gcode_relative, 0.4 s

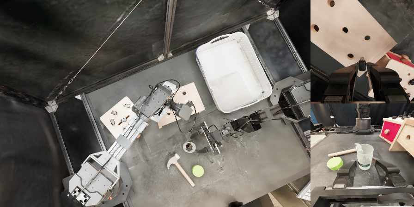R -6 69 38, -2 97 -25, 100 2 0, 46. L 203 130 164, -1 0 -100, -65 76 1, 14. Camera 77 207 1058, 15 -7 -99, -40 -92 0

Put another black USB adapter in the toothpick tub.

T1 G91 G1 X0.0 Y0.0 Z0.0 A0.0 B0.0 C0.0 S0.7
T2 G91 G1 X-99.0 Y-24.1 Z-6.7 A-2.3 B2.7 C23.8 S0.0
